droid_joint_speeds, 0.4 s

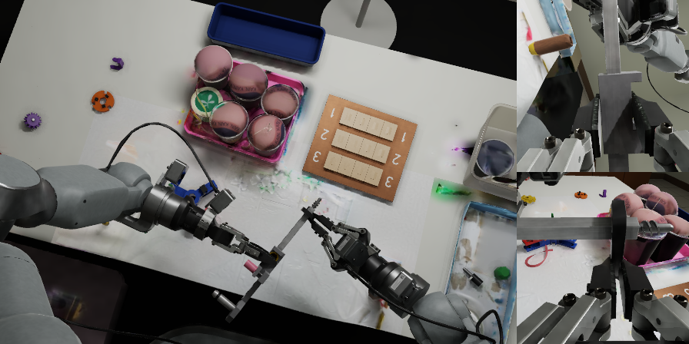R joints -69 53 -11 85 9 20 -20, 346 -2 149, 47 82 -33, 88 -44 16, 8. L joints 20 -53 85 -56 -102 13 77, 245 46 166, -21 -97 -6, -17 -2 99, 24. Camera 142 42 1317, 22 6 -97, 26 -97 0

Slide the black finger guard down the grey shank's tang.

[-0.04, 0.00, -0.01, 0.02, -0.04, 0.01, 0.04, 1.00, 0.00, 0.00, 0.00, 0.00, 0.00, 0.00, 0.00, 1.00]
